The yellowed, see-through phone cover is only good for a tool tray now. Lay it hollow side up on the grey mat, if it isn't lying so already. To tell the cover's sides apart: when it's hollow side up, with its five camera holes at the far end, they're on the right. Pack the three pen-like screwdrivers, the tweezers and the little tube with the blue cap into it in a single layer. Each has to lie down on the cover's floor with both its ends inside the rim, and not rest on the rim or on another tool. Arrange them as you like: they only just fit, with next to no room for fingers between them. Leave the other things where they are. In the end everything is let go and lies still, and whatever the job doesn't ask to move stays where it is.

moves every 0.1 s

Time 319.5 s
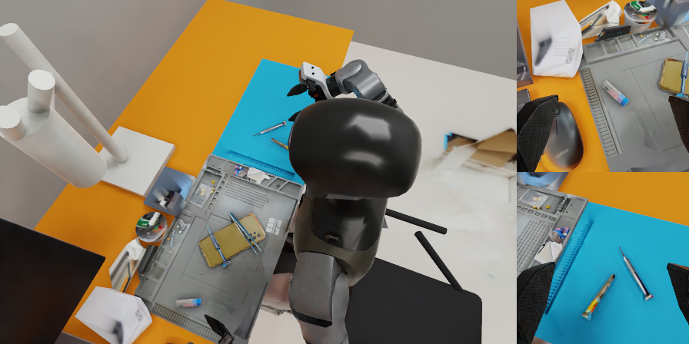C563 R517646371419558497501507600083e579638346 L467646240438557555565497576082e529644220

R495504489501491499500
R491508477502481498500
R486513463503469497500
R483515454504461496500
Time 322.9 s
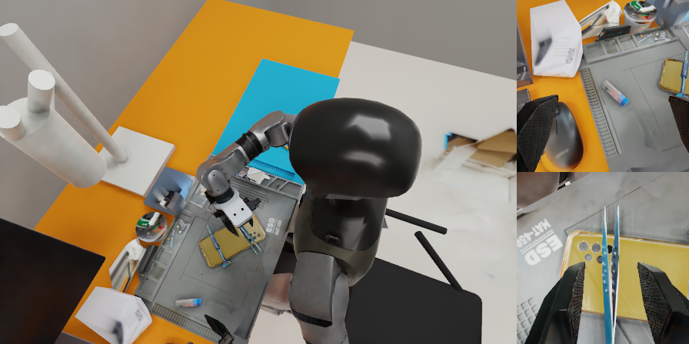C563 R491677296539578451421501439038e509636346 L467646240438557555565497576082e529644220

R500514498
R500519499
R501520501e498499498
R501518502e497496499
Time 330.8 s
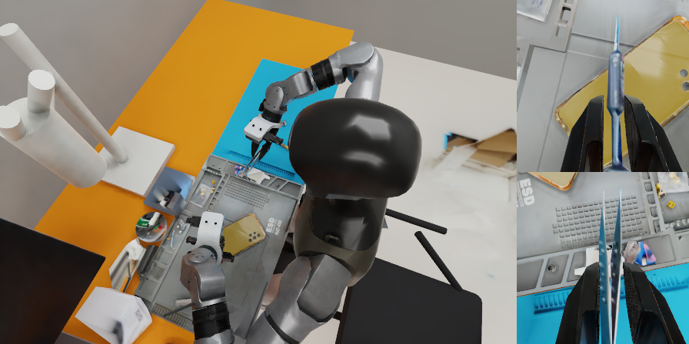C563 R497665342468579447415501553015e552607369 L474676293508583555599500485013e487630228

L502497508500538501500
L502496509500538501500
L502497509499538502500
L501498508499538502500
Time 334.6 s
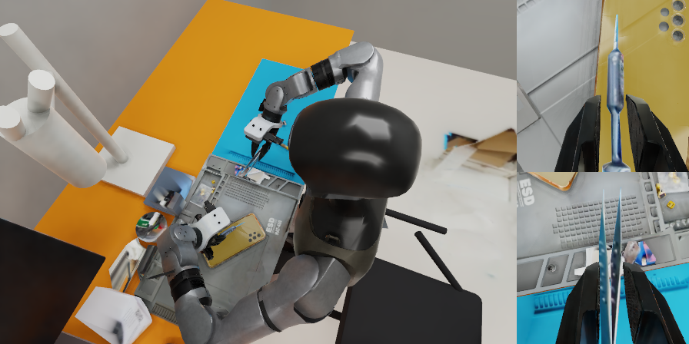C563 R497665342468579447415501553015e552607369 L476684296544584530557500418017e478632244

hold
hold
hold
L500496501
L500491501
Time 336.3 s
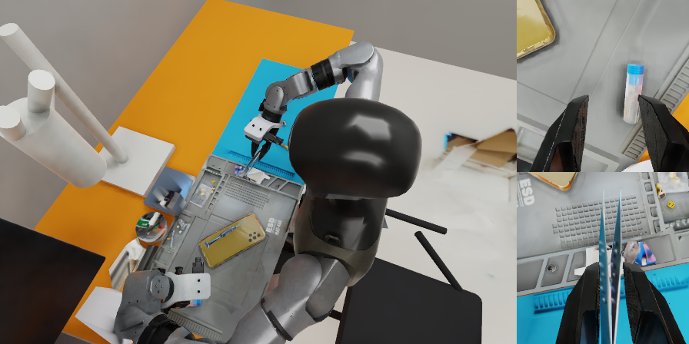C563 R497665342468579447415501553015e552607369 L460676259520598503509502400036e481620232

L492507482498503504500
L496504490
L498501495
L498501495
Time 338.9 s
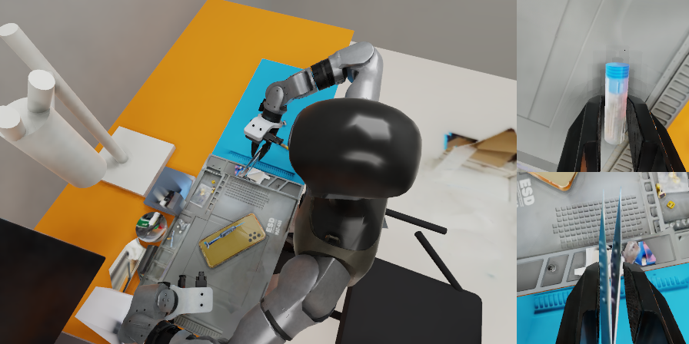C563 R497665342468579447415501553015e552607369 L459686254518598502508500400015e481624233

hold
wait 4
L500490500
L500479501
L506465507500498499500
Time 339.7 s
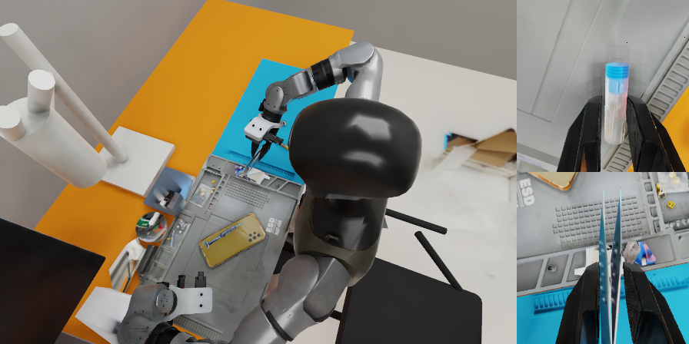C563 R497665342468579447415501553015e552607369 L459682254517598501508500400015e482622231

L510458514501497500500
L527468532501490499500
L541480548501485499500
L552490558501481499500
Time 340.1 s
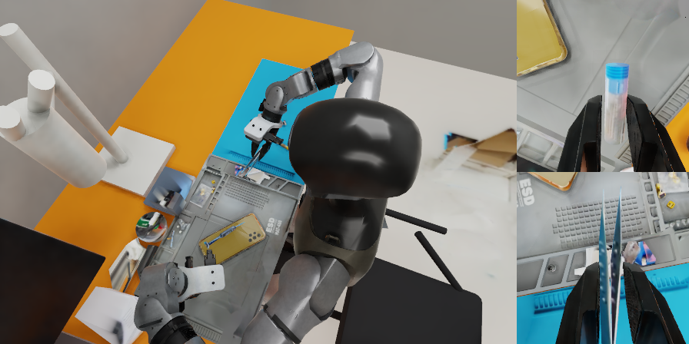C563 R497665342468579447415501553015e552607369 L468673264517598504520500402015e484617228

L555494559501479499500
L552498556500478500500
L549501553500479500500
L540507542499482501500
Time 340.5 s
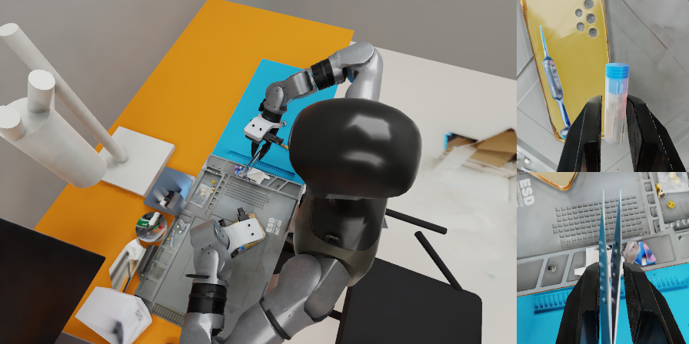C563 R497665342468579447415501553015e552607369 L487673285518598509541501409015e479622236

L532512534498484502500
L521513523498488502500e489513540
L513511517499492503500e493507532
L505507505498495502500
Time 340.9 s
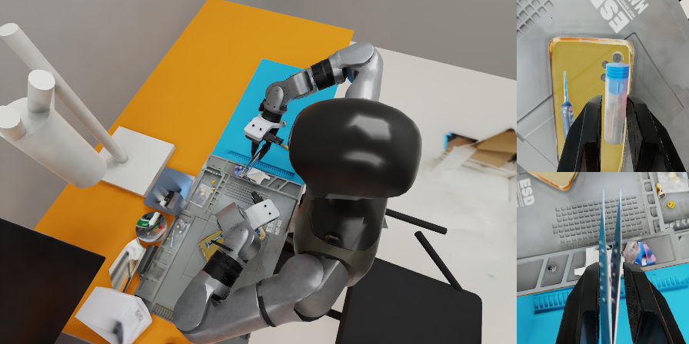C563 R497665342468579447415501553015e552607369 L494676294515598510552501415015e475628249

L504504501
L500500500
hold
L501498501
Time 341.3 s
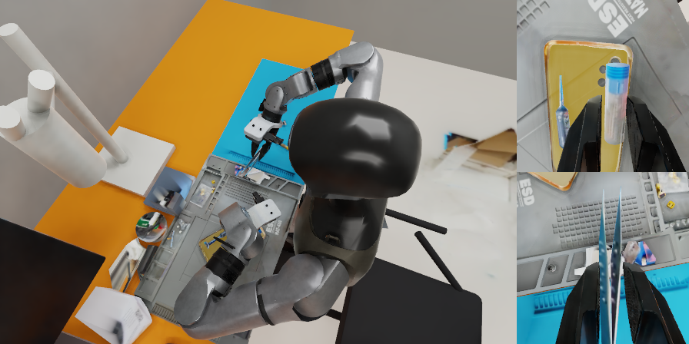C563 R497665342468579447415501553015e552607369 L495678294515598509554499416015e475629250

L500498501
hold
hold
hold
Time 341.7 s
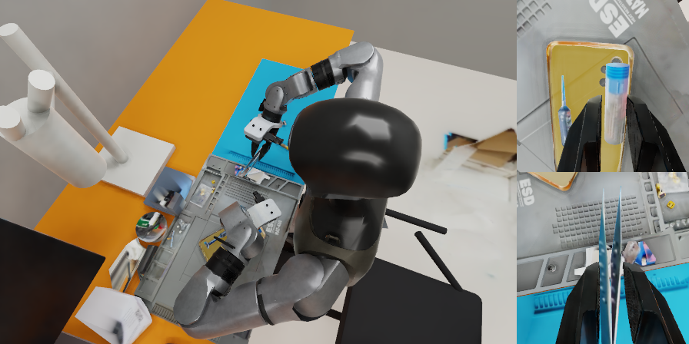C563 R497665342468579447415501553015e552607369 L495677294515598509554500416015e475629250

L502506501
L504513502
L502517501
L499517500
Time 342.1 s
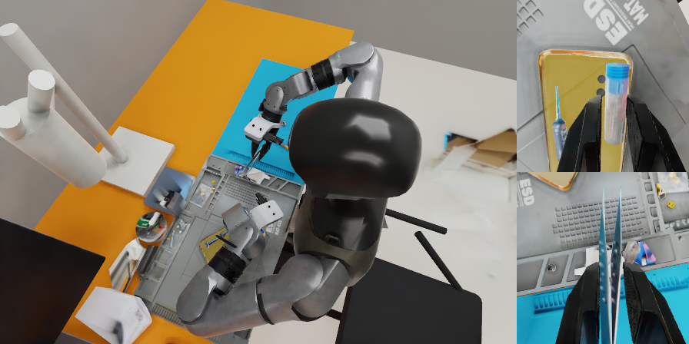C563 R497665342468579447415501553015e552607369 L497681294516598509553499415015e476631251

L498514500
L498512500
L499508501
L499504500
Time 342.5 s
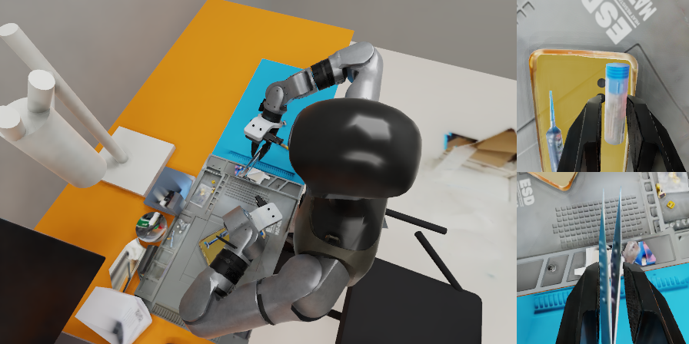C563 R497665342468579447415501553015e552607369 L496684294515598509553499415015e476632251

L499502500
hold
hold
hold
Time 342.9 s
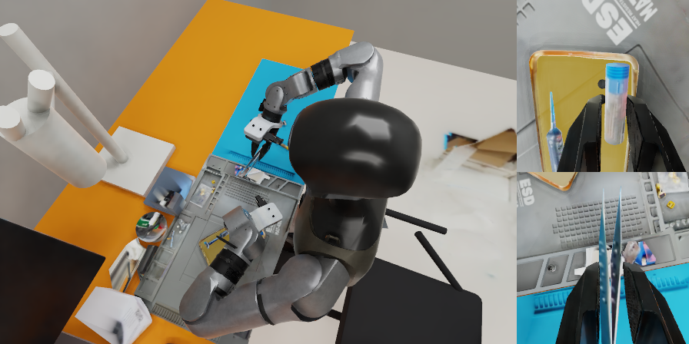C563 R497665342468579447415501553015e552607369 L496685295515598509553500415015e476633251

hold
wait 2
L501500501
L502500503
L502500503
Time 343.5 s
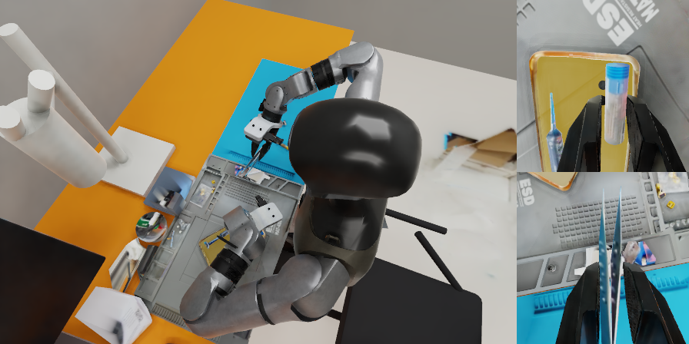C563 R497665342468579447415501553015e552607369 L497685295515598509553500415015e476633251

L501500502
L500500500500500500506
L500499500500500500506
hold
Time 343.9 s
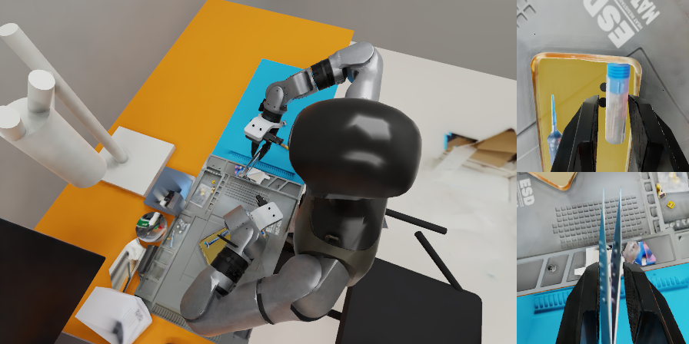C563 R497665342468579447415501553015e552607369 L497685295515598509553500415020e476633251

hold
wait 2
L500495501
L501490501
L500479499
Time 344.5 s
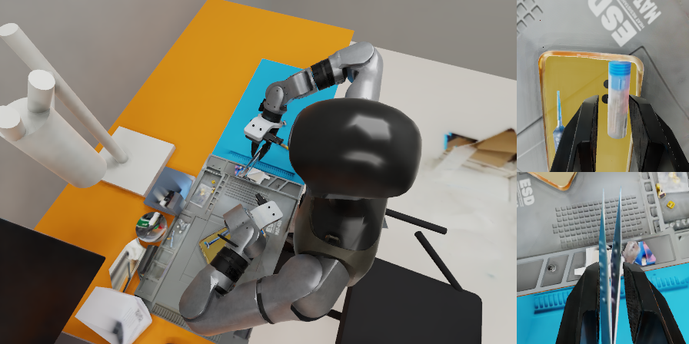C563 R497665342468579447415501553015e552607369 L496683295514599510553501415020e476632251

L499471496501499498500
R497502489500503500500 L493462485503494496500
R493503479500506500500 L487456476505490494500
R487506458499512499500 L477463460511482491524
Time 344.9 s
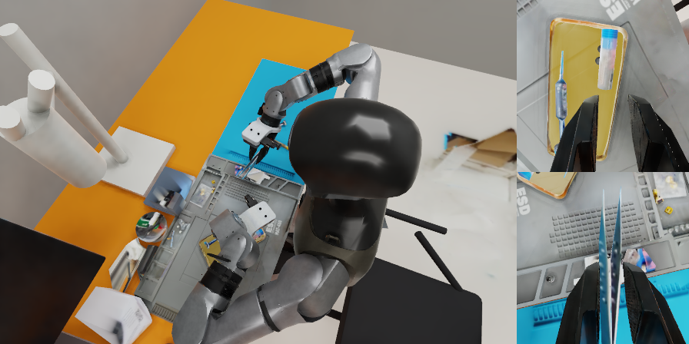C563 R494665338464578449418500558015e550611369 L492671288517598514563501422025e479624240

R484509445500515499500 L471473451516476488524
R483513433500518497500 L463477445520472488532e570436428
R486517431502520495500 L456471454525473492520e553418471
R491522434502519493500 L452469458527471493526
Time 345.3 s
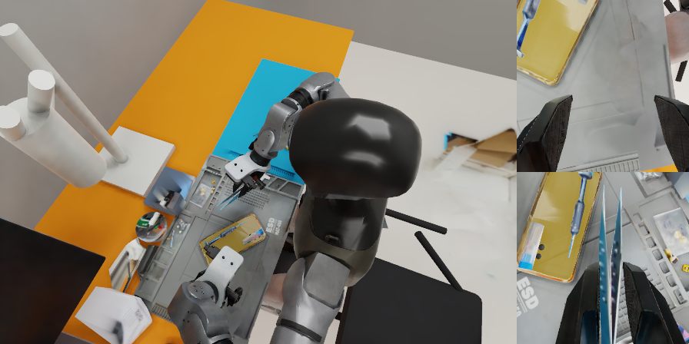C563 R485666316452575455431499573015e536626368 L483667266524592530584496445060e498607218

R493526440503517493500e445555453 L451471457528469493517
R491528453504515495500e464545451 L456480453523471493514
R490528458503512497500 L459483449517475496506
R491525473504509499500 L470488459511482498500
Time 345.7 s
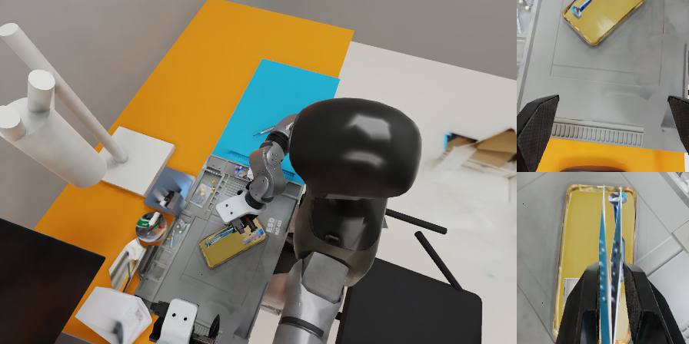C563 R481675294449579465446502584015e520644350 L468659250516576563597500476081e500603218

R492520479503506500500 L477491467507486499500
R496511489502503501500 L487494480503492500500
R500505493 L492496489501495501500
R501501497 L495496494500497501500
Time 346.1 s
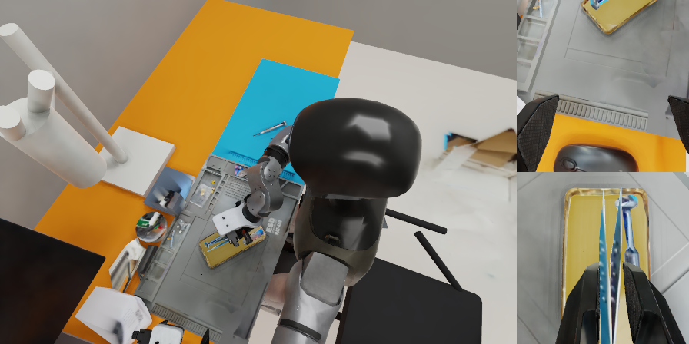C563 R479679291447580470451500587015e519647345 L464658244512573567599499483081e499607217

R502499496 L496497496
R502499496 L496498496500497501500
R502499495 L496498497500497501500
R502498496 L497498497
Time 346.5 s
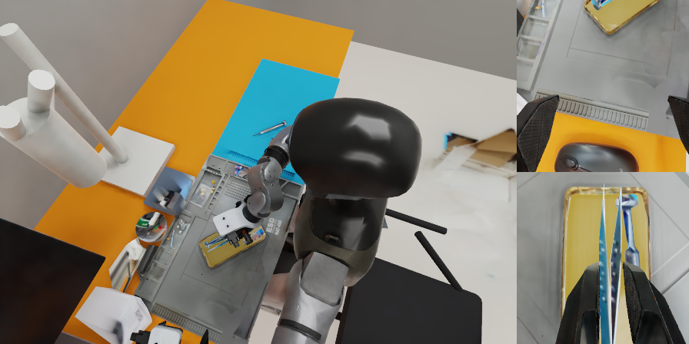C563 R479680291447580470451500587015e519647345 L464658244511573567599500484081e499607217

R501498497 L499499497
R501498497 L499500498
hold
hold
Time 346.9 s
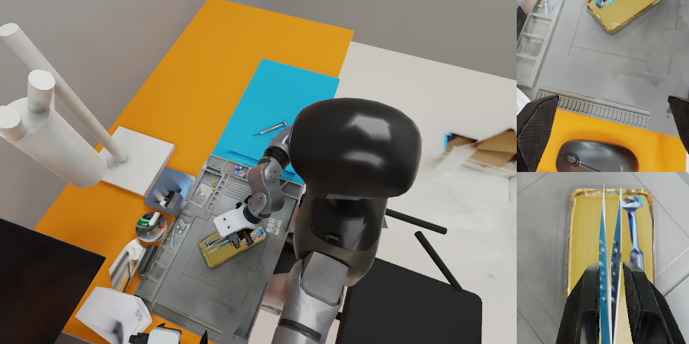C563 R480679290447579469450500587015e519647344 L464658243510573567599500486081e499607217

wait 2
R499505499
R499511497
R499515498
R500515500
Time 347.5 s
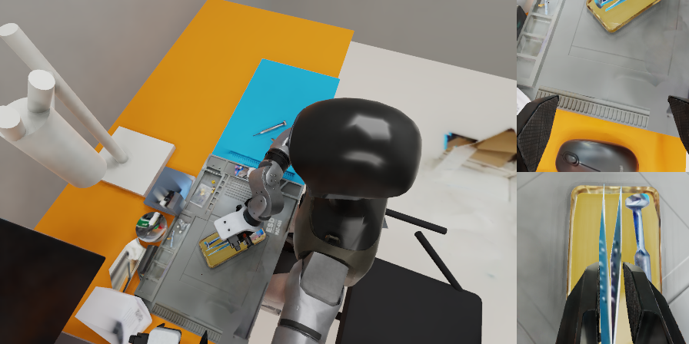C563 R480682290447579469450500586015e519648344 L464658243510573567599500486081e499607217

R500513502
R500512502
R500508502
R500505502
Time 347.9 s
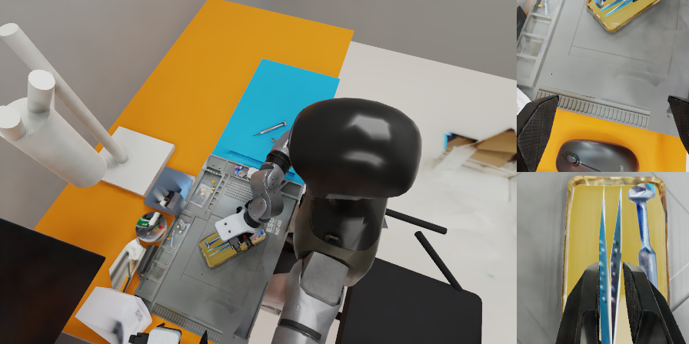C563 R479685290447579469450500586015e520649344 L464658243510573567599500485081e499607217

R500503501
R500503502
R501503502
R501502501
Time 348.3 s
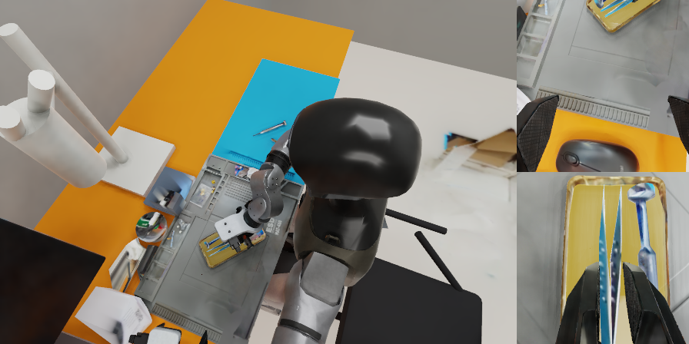C563 R479685290447579469450500587015e520649344 L464658243510573567599500485081e499607217

R501502501
R501502501
R501502501
R501502501
R501502501
R501502501
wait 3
R501501501500500499506
R501501501500500499506
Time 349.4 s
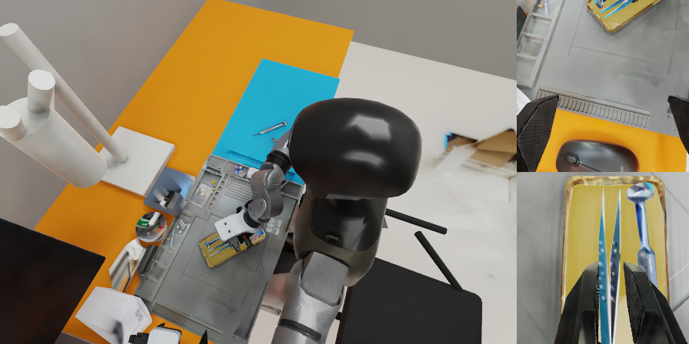C563 R479685290446579469451500587018e521649344 L464658243510573567599500485081e499607217

hold
hold
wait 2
R500496499
R500491499
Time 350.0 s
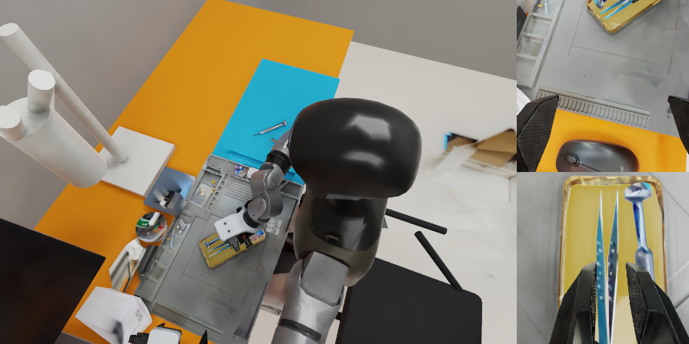C563 R479685290447579470450500587020e520649344 L464658243510573567599500485081e499607217

R501481502
R501470503
R505458514498503502500
R511454526497505501500
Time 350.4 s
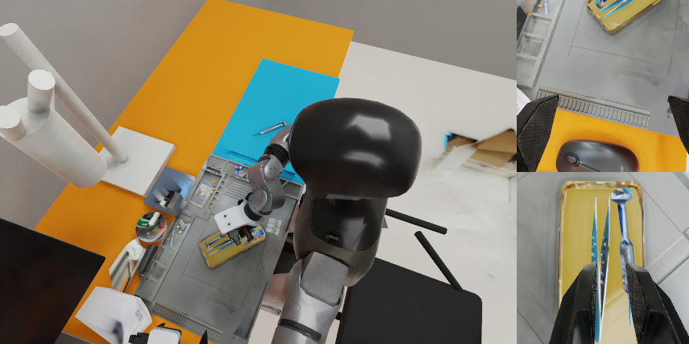C563 R481677295447581473453498588020e521646347 L464658243510573567599500485081e499607217

R520465546497512501500
R526477555497517502500
R529486563497523503505
R527485563497525505505
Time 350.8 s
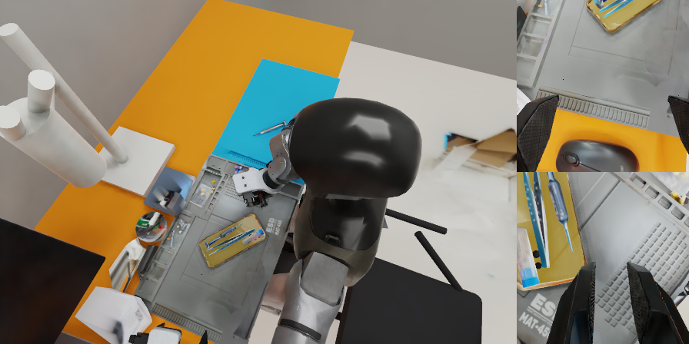C563 R490674314446583484470499596022e534642359 L464658243510573567599500485081e499607217

R525485563498528506506
R523484564499530508500
R522485564500532509500e577471488
R520485566502534510500
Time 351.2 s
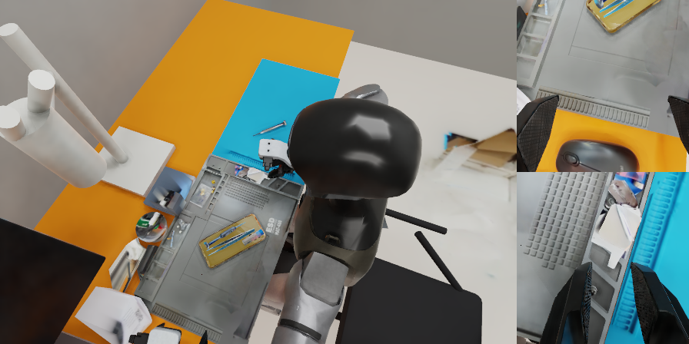C563 R506674339447584506514502599027e565630362 L464658243510573567599500485081e499607217

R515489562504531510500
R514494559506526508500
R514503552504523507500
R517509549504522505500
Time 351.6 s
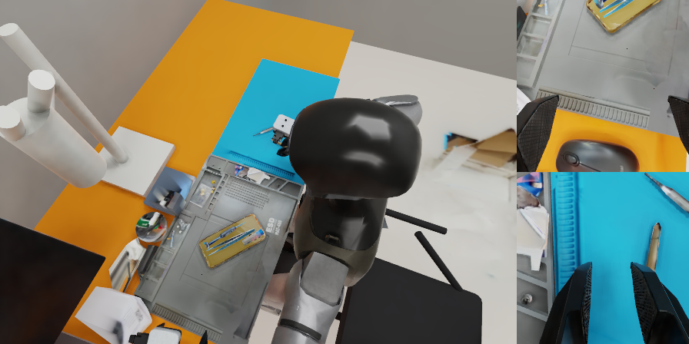C563 R513676357447581525545501589027e580627352 L464658243510573567599500485081e499607217

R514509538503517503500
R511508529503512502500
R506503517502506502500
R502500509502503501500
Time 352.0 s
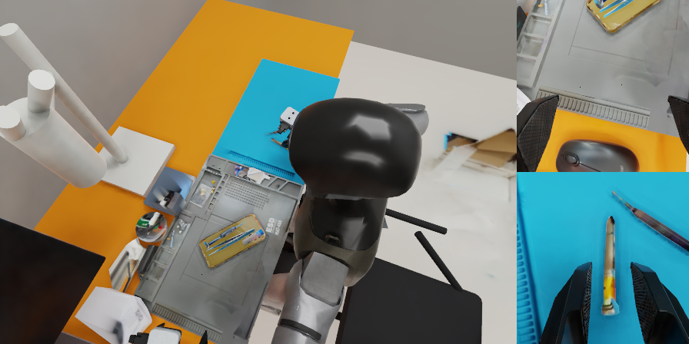C563 R517679366450580533556501583027e583628348 L464658243510573567599500485081e499607217

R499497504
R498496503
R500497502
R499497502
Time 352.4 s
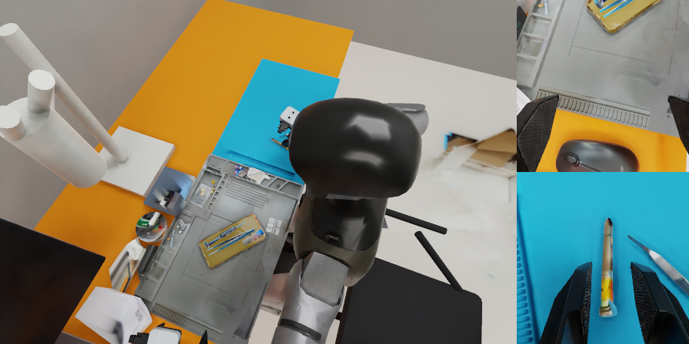C563 R517679366450580534556500583027e583628348 L464658243510573567599500485081e499607217

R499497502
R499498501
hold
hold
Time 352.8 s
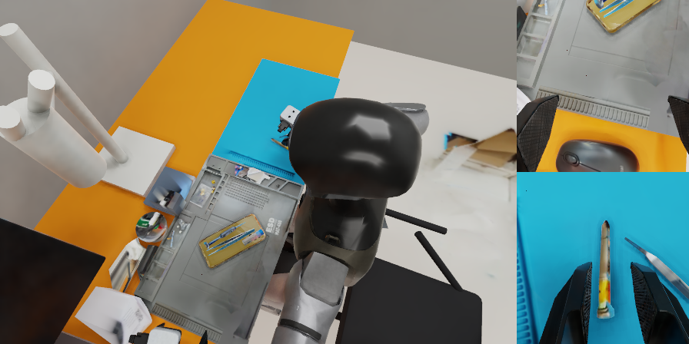C563 R517678367450579535557500582027e583628348 L464658243510573567599500485081e499607217

hold
R499508499
R499516499
R501521500
R503521500
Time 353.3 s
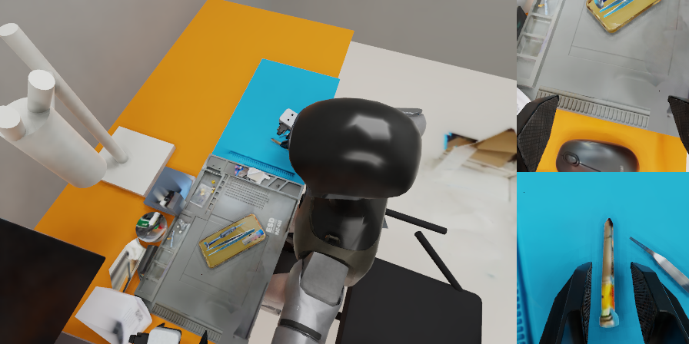C563 R517682367449579535557500582027e582631347 L464658243510573567599500485081e499607217

R502517500
R501515499
R501511499
R502507499
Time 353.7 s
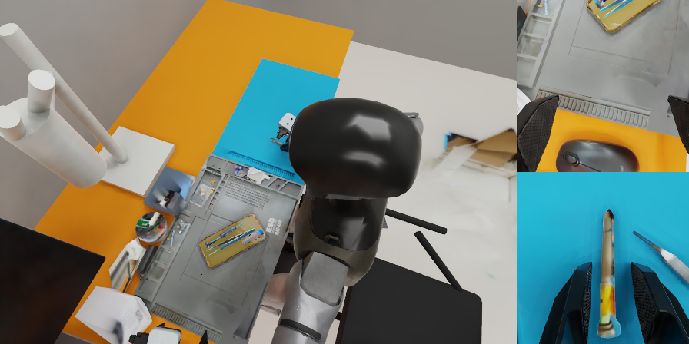C563 R517686367450579535557500582027e582633347 L464658243510573567599500485081e499607217

R502503499500500500481
R501502498499500500481
R501502498499500500489
R500502498
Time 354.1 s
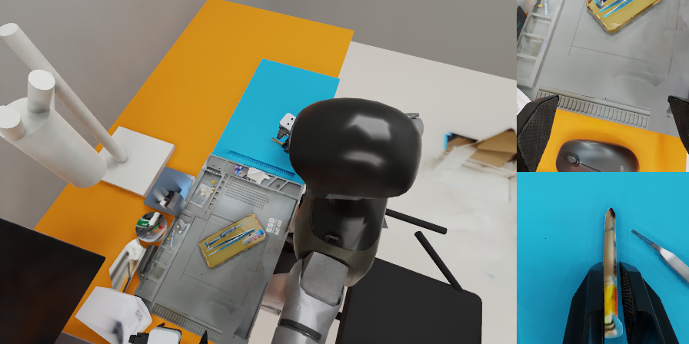C563 R517686367449579535557500582010e582633346 L464658243510573567599500485081e499607217

R500502498
R501502499
R501502499
R502502499
R502502499
R502502499
R502501499
R502501499
R501501499
hold
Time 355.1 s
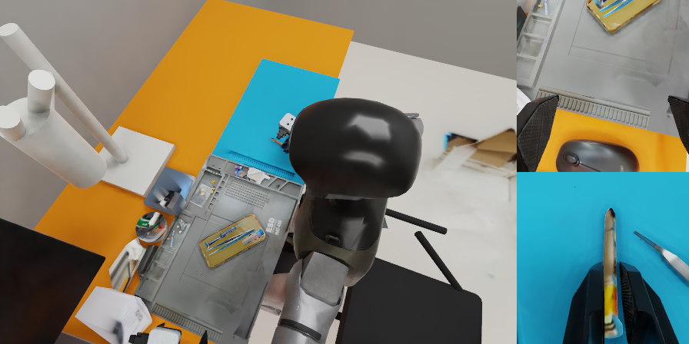C563 R516686367449578535557501582010e582633346 L464658243510573567599500485081e499607217

hold
R501490500
R501480499
R494464493500497500500
R482450489502494504500
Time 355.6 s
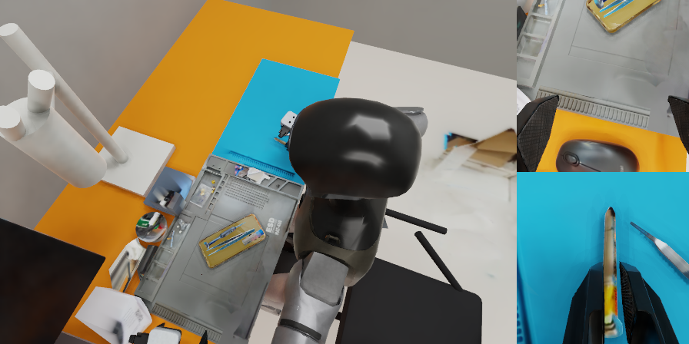C563 R518681365452581532555499584010e582629349 L464658243510573567599500485081e499607217

R470454470501483505500
R464464454501474505500
R458478440500467504500
R460489431499464502500
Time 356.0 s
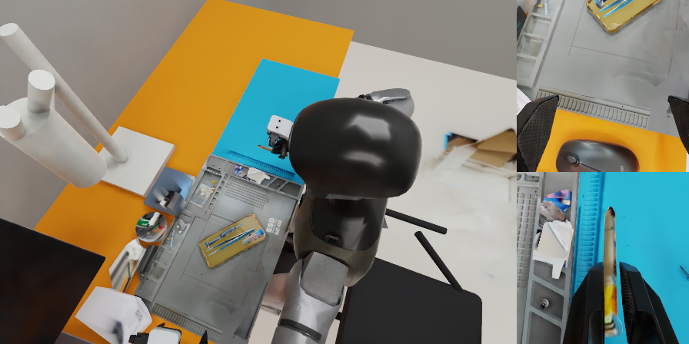C563 R505670350440578517526499597010e572628357 L464658243510573567599500485081e499607217

R464498426498465500500
R470502422498465497500
R475505424500467495500
R477507426500469494500
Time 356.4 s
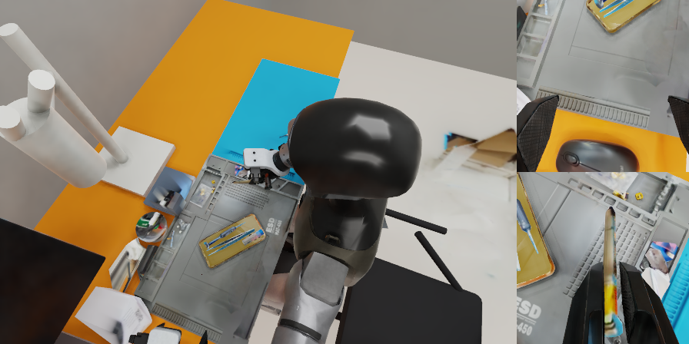C563 R491667323436576489483500599010e546641361 L464658243510573567599500485081e499607217

R479510429500474494500e422511482
R479512434501478495500
R480514441500484496500
R479514452502489499500
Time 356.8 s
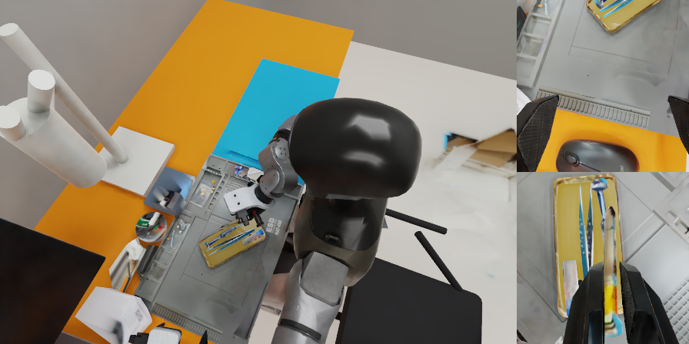C563 R486671300446579472458503591010e524645352 L464658243510573567599500485081e499607217

R478515459502493501500
R478515460501494502500
R480512470501496502500
R482509478501498503500
